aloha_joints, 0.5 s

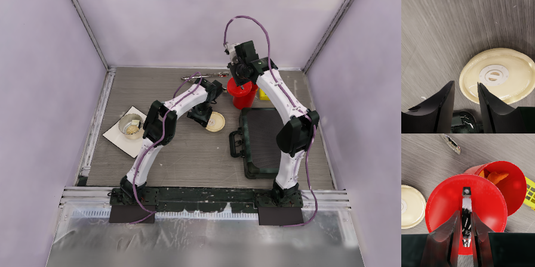R joints 24 112 114 -51 9 -9, 463 -131 237, 65 13 -75, 42 -88 22, 11. L joints -39 135 120 -79 -9 -113, 347 13 60, 4 17 -98, 96 -29 -1, 26. Camera -198 39 981, 47 -1 -88, 1 -100 1
[-0.689, 2.358, 2.086, -1.376, -0.161, -1.968, 0.29, 0.428, 1.954, 1.991, -0.892, 0.163, -0.163, 0.13]

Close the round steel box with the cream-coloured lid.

[-0.716, 2.341, 1.915, -1.180, -0.061, -1.982, 0.30, 0.314, 2.105, 2.131, -0.888, 0.104, -0.338, 0.00]
